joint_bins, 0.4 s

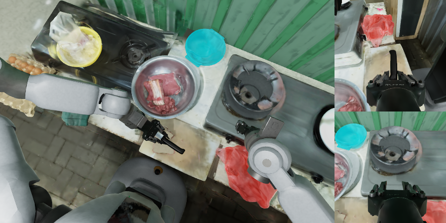R joints 22 25 -68 122 139 -27 66, 478 -239 221, 47 1 -88, 0 -100 0, 46. L joints -22 -34 96 -116 -49 10 26, 297 14 123, -8 -69 -72, -99 15 -4, 25. Camera 237 -18 988, 20 10 -97, 42 -91 0

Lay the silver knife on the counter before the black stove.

128 128 128 128 128 128 128 116 125 160 131 133 143 116 149 0
